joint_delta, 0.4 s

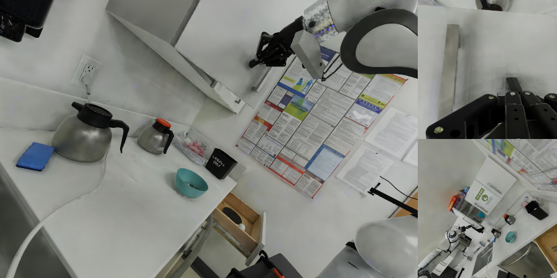R joints -5 -33 35 -121 -21 133 49, 488 258 581, 79 -16 -60, 18 98 -2, 1. Camera 73 659 381, 70 -70 -15, -54 -65 53

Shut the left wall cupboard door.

R571571390477551641337499
